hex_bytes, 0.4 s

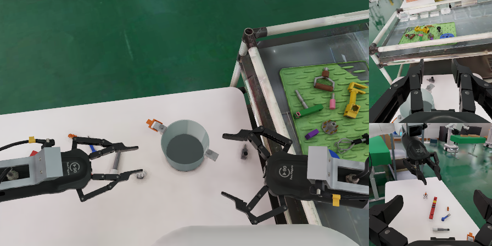R 61 502 141, -98 11 19, 18 -7 98, 97. L -99 568 167, 93 27 24, 20 15 -97, 41. Camera 1037, 0 92 40, 100 0 0

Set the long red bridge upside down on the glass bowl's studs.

8008008008008008000005EB79474982E6A88C894B
